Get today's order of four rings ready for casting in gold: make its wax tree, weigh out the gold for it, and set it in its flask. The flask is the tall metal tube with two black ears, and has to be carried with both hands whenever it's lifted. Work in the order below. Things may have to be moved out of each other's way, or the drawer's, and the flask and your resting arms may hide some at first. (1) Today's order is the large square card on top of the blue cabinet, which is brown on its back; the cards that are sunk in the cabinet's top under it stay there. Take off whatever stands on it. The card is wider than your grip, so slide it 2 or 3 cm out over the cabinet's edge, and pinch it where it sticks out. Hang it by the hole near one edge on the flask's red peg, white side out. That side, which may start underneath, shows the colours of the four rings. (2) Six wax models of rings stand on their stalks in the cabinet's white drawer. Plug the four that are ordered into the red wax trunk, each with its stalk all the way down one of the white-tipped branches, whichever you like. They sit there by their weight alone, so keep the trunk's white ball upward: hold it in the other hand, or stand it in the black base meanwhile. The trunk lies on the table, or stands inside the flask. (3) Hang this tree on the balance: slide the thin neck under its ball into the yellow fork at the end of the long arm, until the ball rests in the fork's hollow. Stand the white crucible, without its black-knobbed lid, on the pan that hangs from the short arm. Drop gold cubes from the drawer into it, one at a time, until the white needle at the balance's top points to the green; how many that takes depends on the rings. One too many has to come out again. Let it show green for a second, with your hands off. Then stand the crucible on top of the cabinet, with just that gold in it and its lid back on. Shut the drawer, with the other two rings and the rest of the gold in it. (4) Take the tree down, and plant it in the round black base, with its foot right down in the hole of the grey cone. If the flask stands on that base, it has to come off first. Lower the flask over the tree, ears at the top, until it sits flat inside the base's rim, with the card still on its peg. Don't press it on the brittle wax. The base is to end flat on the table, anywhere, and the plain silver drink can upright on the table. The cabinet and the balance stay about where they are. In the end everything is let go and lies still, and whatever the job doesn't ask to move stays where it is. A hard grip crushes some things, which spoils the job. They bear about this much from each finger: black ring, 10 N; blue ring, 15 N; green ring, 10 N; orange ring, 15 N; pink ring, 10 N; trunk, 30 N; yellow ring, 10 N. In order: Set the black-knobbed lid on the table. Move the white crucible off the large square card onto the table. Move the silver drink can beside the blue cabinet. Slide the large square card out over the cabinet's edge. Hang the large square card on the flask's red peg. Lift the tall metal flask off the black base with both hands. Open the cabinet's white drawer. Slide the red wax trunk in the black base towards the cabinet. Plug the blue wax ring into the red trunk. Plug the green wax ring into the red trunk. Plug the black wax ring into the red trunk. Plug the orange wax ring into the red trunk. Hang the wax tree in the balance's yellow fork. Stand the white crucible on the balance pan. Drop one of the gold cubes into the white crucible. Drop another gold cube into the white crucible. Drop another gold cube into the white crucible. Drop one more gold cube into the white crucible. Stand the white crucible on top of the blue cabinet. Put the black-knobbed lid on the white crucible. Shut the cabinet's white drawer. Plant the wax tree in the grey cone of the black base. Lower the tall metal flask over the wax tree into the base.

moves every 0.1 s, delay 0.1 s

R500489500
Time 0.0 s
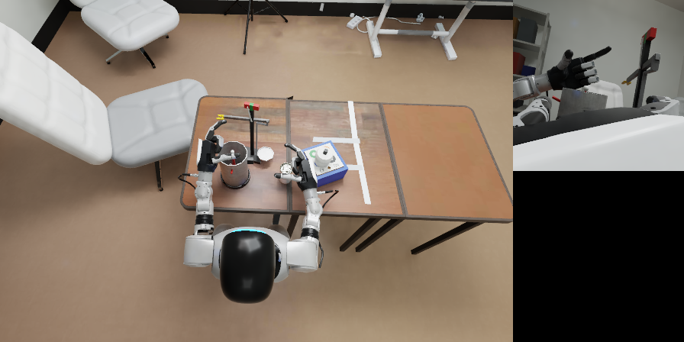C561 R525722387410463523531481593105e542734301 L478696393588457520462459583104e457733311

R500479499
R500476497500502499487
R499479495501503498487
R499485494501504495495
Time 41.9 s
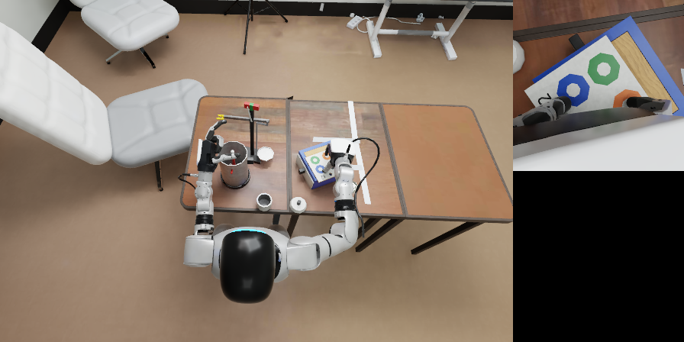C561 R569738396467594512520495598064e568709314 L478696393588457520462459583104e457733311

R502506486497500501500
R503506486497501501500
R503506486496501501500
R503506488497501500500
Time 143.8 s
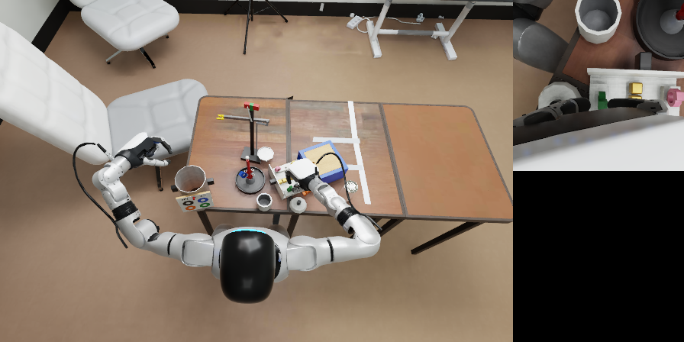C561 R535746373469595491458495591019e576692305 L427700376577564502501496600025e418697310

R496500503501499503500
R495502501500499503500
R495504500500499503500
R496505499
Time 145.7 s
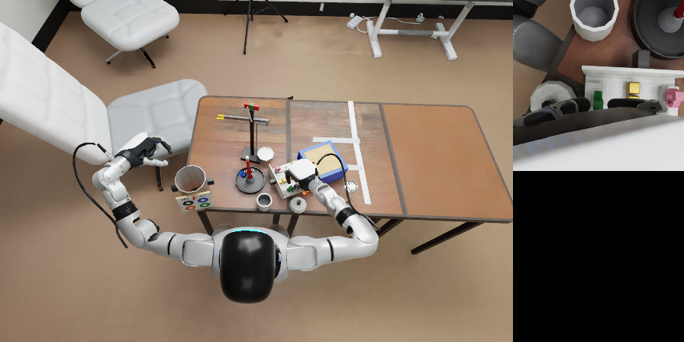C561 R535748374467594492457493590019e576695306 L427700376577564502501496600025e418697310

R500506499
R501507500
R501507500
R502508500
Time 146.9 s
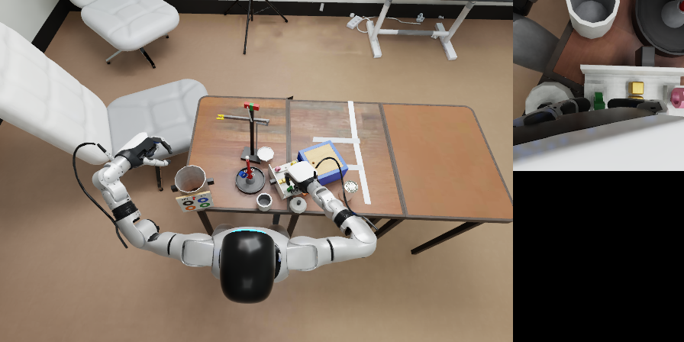C561 R534752374467594493459493591019e576697306 L427700376577564502501496600025e418697310

hold
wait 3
R501500501
hold
R502500501500501500486
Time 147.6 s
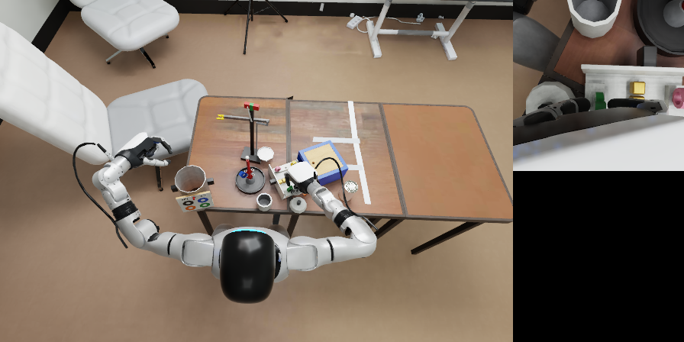C561 R535752374468594493459493591019e576697306 L427700376577564502501496600025e418697310

R501500501501501500486
hold
hold
hold
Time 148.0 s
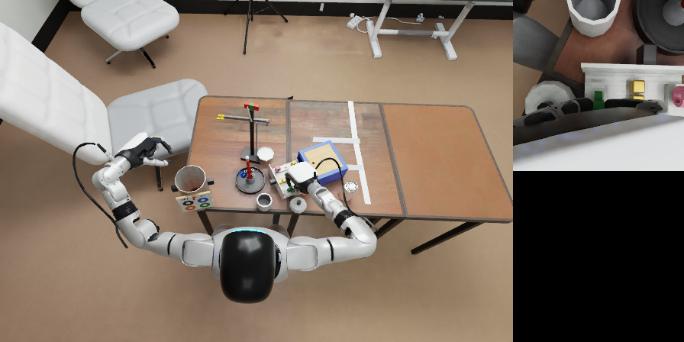C561 R535753374468594494459492591011e576697306 L427700376577564502501496600025e418697310

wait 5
R500497500
R500494501
R500492501
R500490502
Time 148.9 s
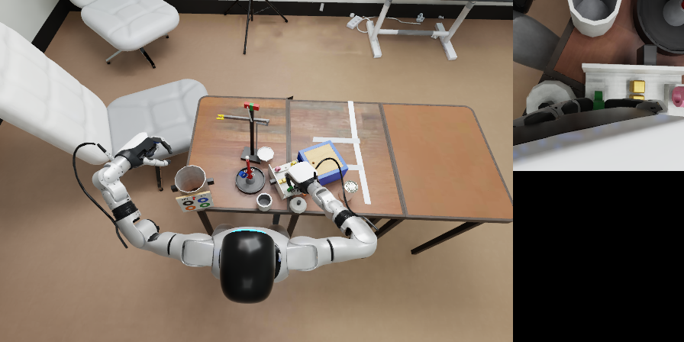C561 R535752374468595494459492591011e576696306 L427700376577564502501496600025e418697310

R500487502
R500485502
R499488502
R498493501
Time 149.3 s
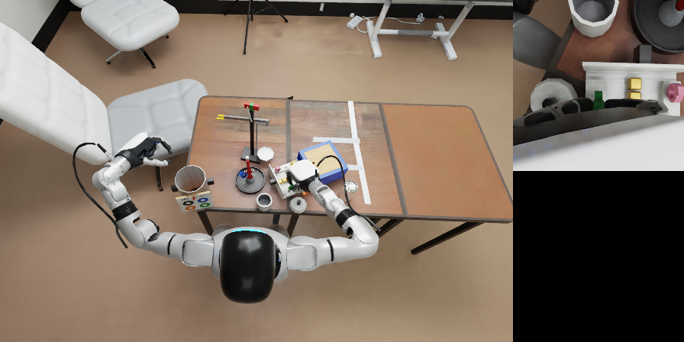C561 R536749374469595494459493591011e576694305 L427700376577564502501496600025e418697310

R499496501
R499497501
R499497501
R499497501
R500498501
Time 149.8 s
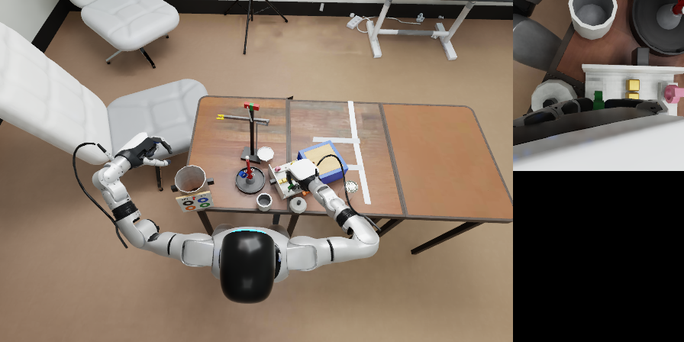C561 R535748374468595494459492591011e576694305 L427700376577564502501496600025e418697310

R500498501
hold
hold
hold
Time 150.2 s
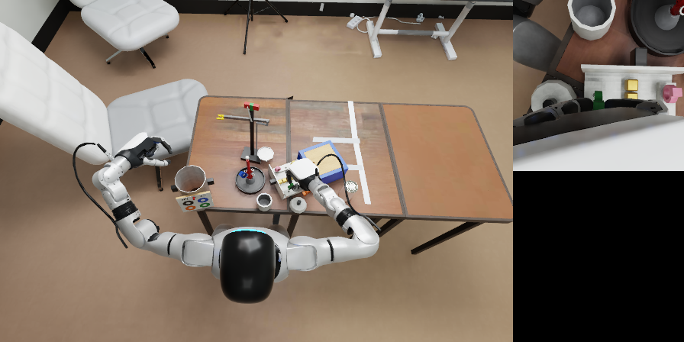C561 R535747374468595494459492591011e576694305 L427700376577564502501496600025e418697310

hold
R500495501
R499489501
R497482500
R496477499
R494471498500499499500
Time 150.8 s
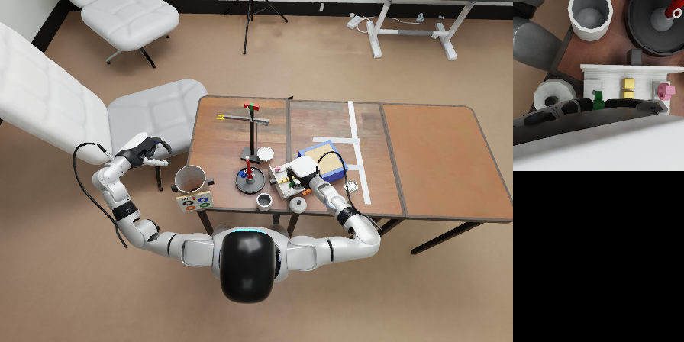C561 R535743375468595494460492591011e576691305 L427700376577564502501496600025e418697310

R491467496
R486463495500498495500
R483461494500498492500
R474461494501497487500
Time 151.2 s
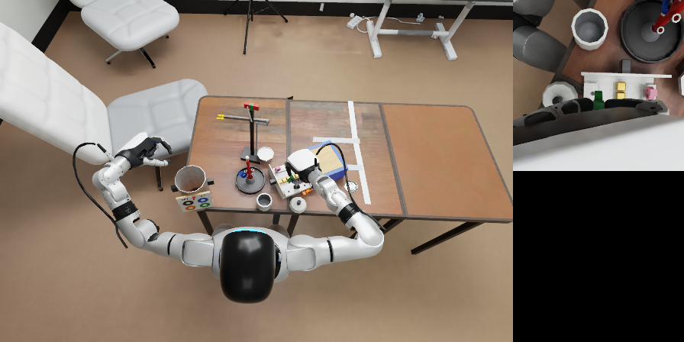C561 R532730374473596494458493590011e576687306 L427700376577564502501496600025e418697310

R469462494501497484500
R462465496501497481500
R462469498501498479500
R465481499500500480500
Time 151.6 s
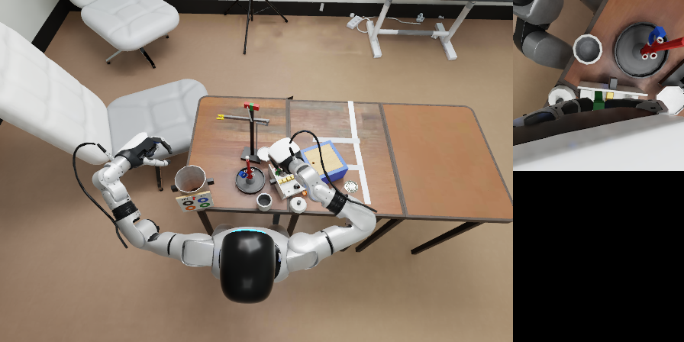C561 R517714373492600495449500586011e570683319 L427700376577564502501496600025e418697310

R471488502500501482500
R476492505500503484500
R474492508501503485500
R470494509502502485500
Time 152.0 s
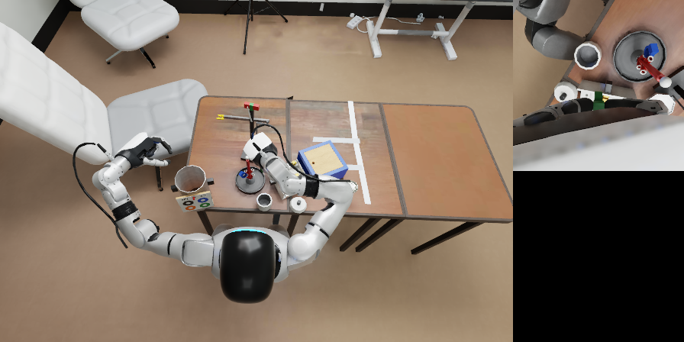C561 R504708372513599495447511584011e555675334 L427700376577564502501496600025e418697310

R476496509502502487500
R475501510503501486500
R472504512503500485500
R471508514504500485500
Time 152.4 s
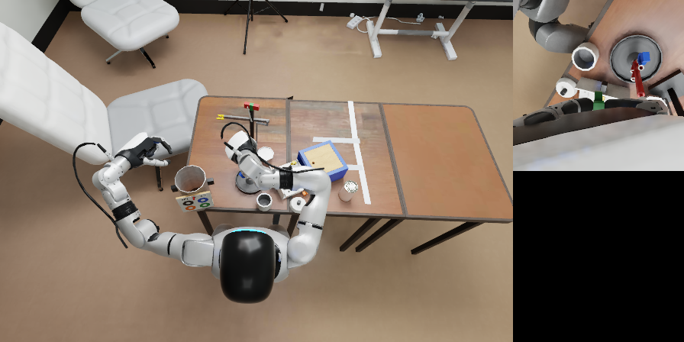C561 R492707373530595496447520582011e538669339 L427700376577564502501496600025e418697310

R474512515503500486500
R480518517503501488500
R483520520504501490500
R490524523504502493500
